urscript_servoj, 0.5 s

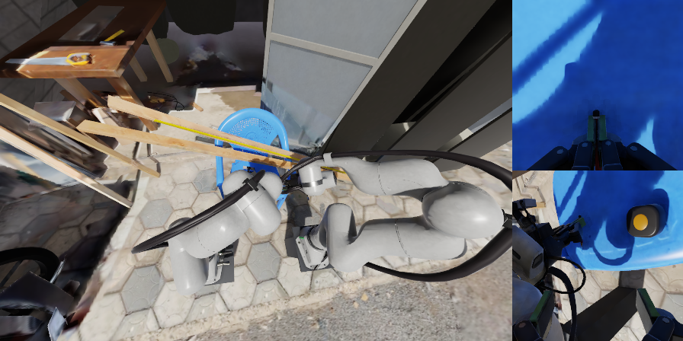R joints 72 -31 -58 -171 85 171 -52, 322 -136 163, 25 64 -73, -20 -70 -69, 90. L joints -71 43 24 -125 -119 184 77, 434 64 -10, 38 3 -92, -18 -98 -10, 6. Camera -14 77 1009, 47 -9 -88, -10 -99 5
servoj([1.2607, -0.5448, -1.0103, -2.9792, 1.4922, 2.9817, -0.9021]) # right
rq_move(2) # right
servoj([-1.2469, 0.7568, 0.4161, -2.1904, -2.0800, 3.2077, 1.3523]) # left
rq_move(238) # left

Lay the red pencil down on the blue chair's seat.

servoj([1.2599, -0.5495, -1.0102, -2.9812, 1.4897, 2.9841, -0.8999]) # right
rq_move(0) # right
servoj([-1.2431, 0.7763, 0.4179, -2.1732, -2.0944, 3.2015, 1.3777]) # left
rq_move(255) # left
